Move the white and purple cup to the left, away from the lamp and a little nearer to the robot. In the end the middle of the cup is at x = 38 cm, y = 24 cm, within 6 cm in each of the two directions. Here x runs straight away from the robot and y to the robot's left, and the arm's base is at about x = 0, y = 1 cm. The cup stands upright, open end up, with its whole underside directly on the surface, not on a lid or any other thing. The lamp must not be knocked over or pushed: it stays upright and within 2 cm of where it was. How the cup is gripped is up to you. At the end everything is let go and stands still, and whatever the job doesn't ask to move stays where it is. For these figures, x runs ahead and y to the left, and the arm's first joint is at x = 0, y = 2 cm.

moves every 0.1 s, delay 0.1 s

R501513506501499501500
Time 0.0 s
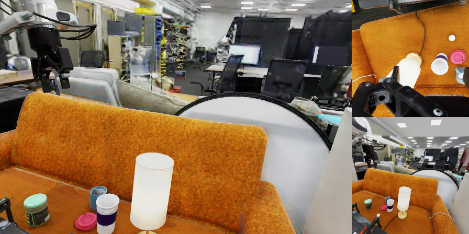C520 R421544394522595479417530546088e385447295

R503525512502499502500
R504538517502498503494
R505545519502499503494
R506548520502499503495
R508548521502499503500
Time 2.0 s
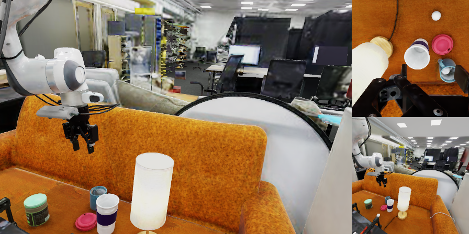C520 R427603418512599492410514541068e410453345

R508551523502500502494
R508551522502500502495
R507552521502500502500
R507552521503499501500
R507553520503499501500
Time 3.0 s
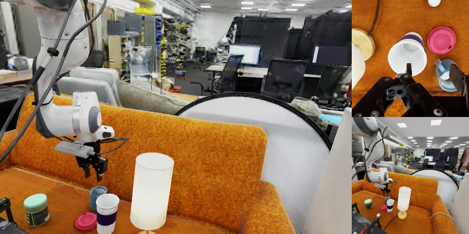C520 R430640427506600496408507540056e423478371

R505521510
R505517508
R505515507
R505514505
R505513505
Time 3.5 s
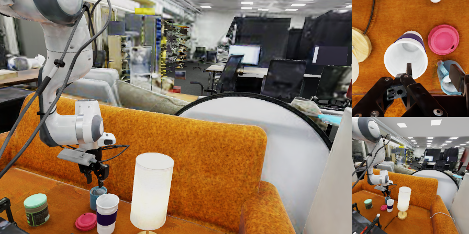C520 R431647429506600496409507540056e424484376

R505513505
R505512505
R504511504
R504508504
R503506504
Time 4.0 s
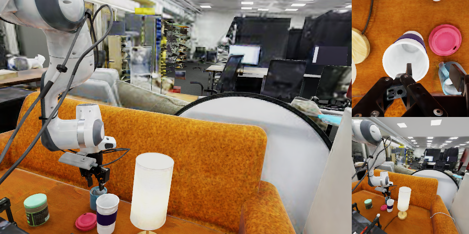C520 R431651429506600496409507540056e424488377

R504503504
R504502504
R504501504
R503501503
R502501503
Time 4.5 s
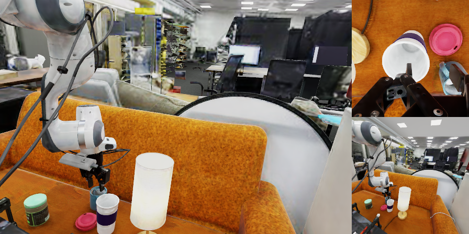C520 R432651429506600497409507540056e424489378

R501501502
hold
hold
hold
hold
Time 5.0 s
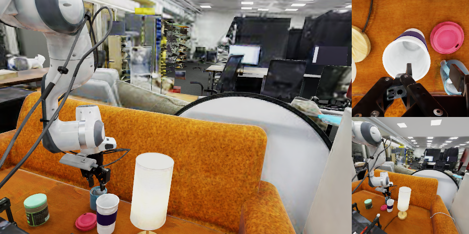C520 R432652430507600497409508541056e423490379

hold
R501512502
R502524505
R503536505
R503542505
R502535504
R501531504
R502526505
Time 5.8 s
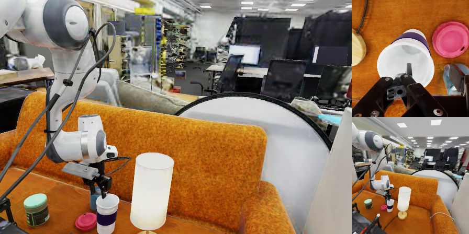C520 R433662430507600497409508540056e424498382

R502522505
R502520504
R502517503
R501514502
R501512502
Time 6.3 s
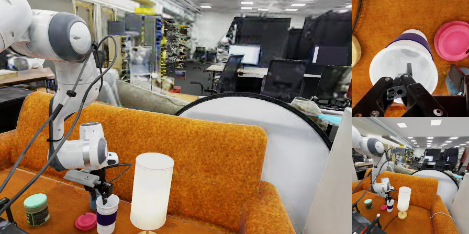C520 R434670431507600497409508540056e424505385

R501511502
R501510502
R501508502499500500500
R500507502
R500505501
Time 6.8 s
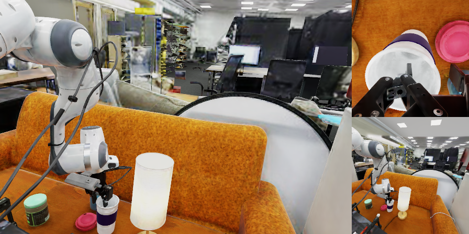C520 R434674431507600497409508540056e424509385

R500503500
R500502500499500500460
R500501500499500500460
R500500500499500500460
R499500499499500500460
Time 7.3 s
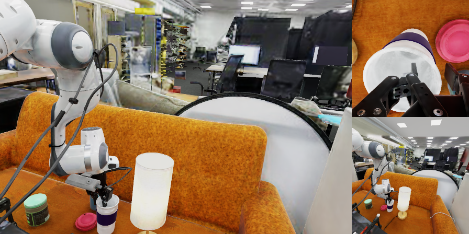C520 R434675431507600497409508540039e424510386

R499500499499500500466
R499500498499500500475
R499500499499500500485
R500500499499500500491
R500499500500500500491
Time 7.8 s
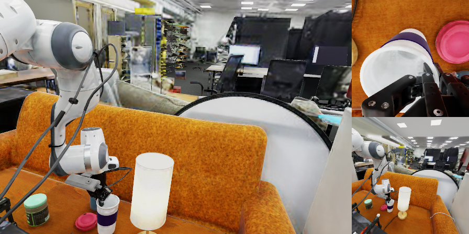C520 R434675431508600496409508540009e424510386

R500499501500500500491
hold
hold
hold
hold
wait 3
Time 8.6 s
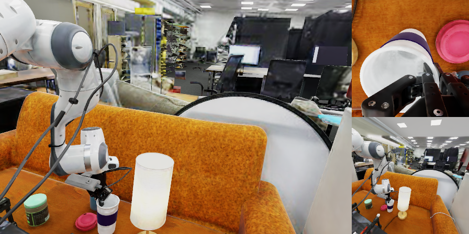C520 R434675431508600496409509540009e424509386

hold
R500488499
R499476499
R486461497
R472448493
R459453487
R451462483
R449473480
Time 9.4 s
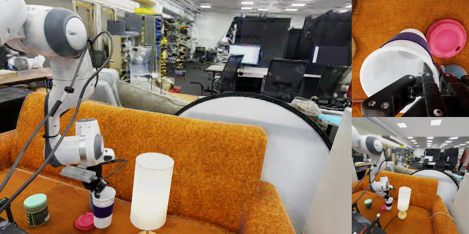C520 R427666433507600498408508538009e420502385

R450483479
R452489480
R456492483
R458494485501503500491
R458495488502503500491
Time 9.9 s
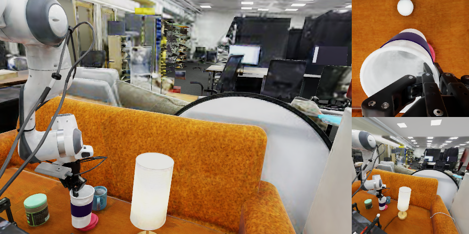C520 R407663428507600495408509537009e408497385

R459495489502503500491
R459497489502503500491
R463499490502503499491
R468500492503503499491
R474501493503503500491
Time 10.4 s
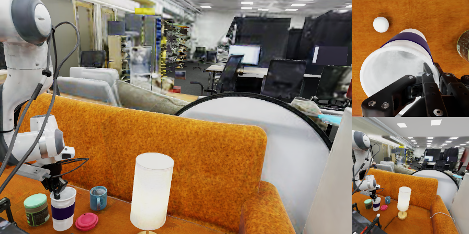C520 R391664424507600494408509538009e397497386

R483501495503503500491
R490505496502503500491
R495508498502503500491
R497511498502502501491
R497512500502502501491
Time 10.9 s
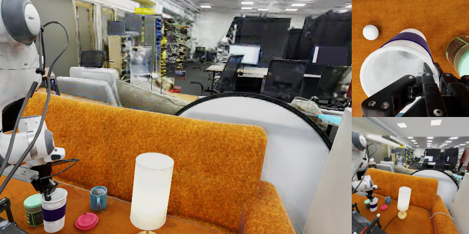C520 R384665423508600494408509538009e390498385

R497512502503502501491
R496512503503502500491
R495512503503503500491
R495510503502503500491
R497508504502503500491
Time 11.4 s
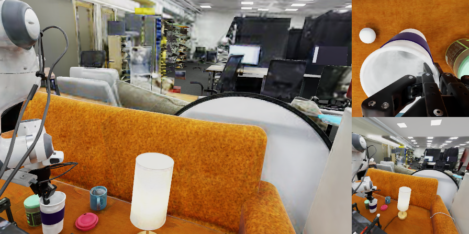C520 R382668422508600495408509538009e389500386

R499505504503502500491
R501504504503502500491
R501503503502502500491
R500502503502502501491
R500502503
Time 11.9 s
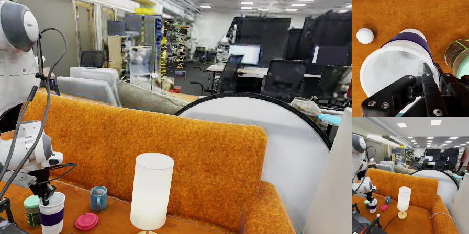C520 R382669422508600495408509538009e388502386

R500502502
hold
hold
hold
hold
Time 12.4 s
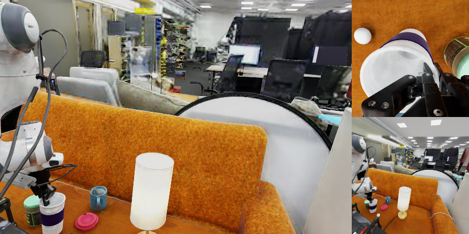C520 R382670423507600496409508540009e388503387

hold
hold
hold
hold
R501502500
R501505500
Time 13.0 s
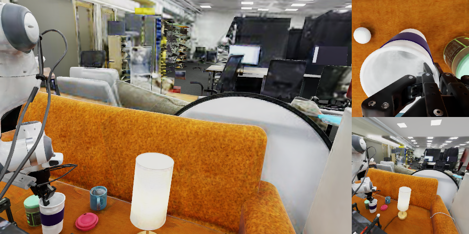C520 R382670423507600496408508539009e388503387

R501506500
R501509500
R500511500
R500510500
R500511501
R500511501
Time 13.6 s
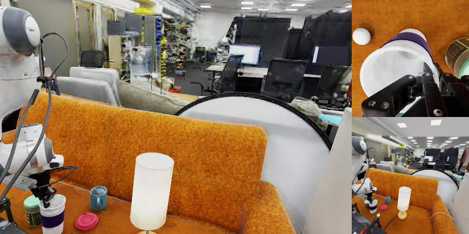C520 R382672422507600496408508539009e388505387

R499510501
R499511501
R499511501
R500500500
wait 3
R500500500500500500530
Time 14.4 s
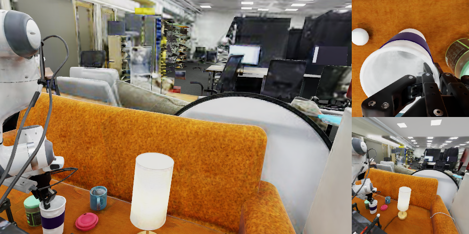C520 R382674422507600496408508540009e388506388

R500500500500500500530
R500500500500500500530
R500500500500500500521
R500500499500500500512
hold
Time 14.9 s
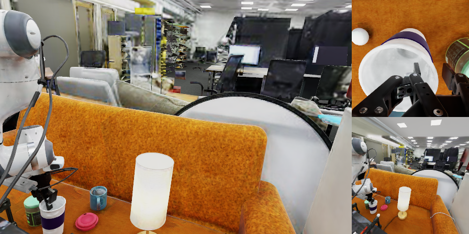C520 R382674423507600496408508540038e388506388

hold
hold
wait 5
R498478500500500500526
R497455501500500500526
R495433502500500500540
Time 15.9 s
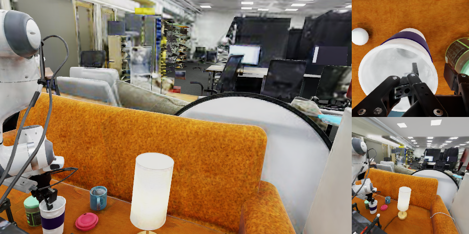C520 R382673423507600497408507540046e388505387

R494416501499500500537
R496430496498500499528
R499451491497500500519
R502472488496500500510
R503488488496500500500
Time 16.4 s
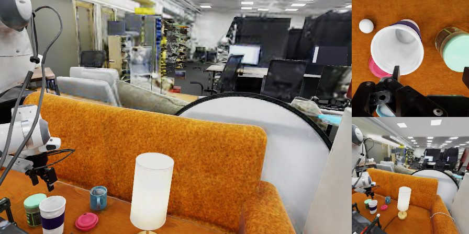C520 R380654426507600499408507540087e389489381

R502494490496500501500
R501495493497500501500
R501494497
R502493500
R501494500
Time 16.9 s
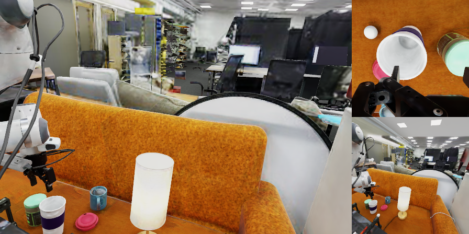C520 R380653423507600496409507540088e391487380

R500496500
R499498499
hold
hold
R500502501
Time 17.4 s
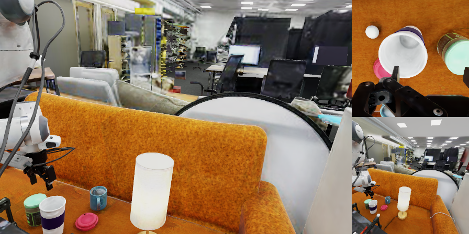C520 R380651423506600496408507540088e392486380

R500502501
R500502501
R500502501
R500502501
R500502501
R500502501
R500502501
R500502501
R500502501
R500502501
R500502501
R500502501
R500502502
R500502502
R500501502
R500501502
R500501502
hold
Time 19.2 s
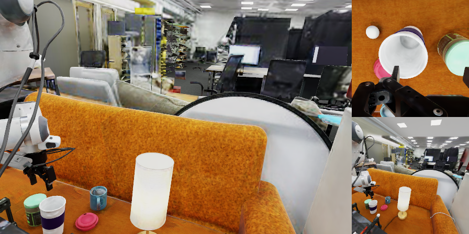C520 R380651423507600496408508539088e391486380

hold
hold
hold
hold
hold
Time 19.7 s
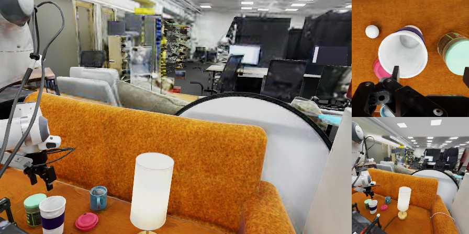C520 R380652423507600496408508540088e391486380

done
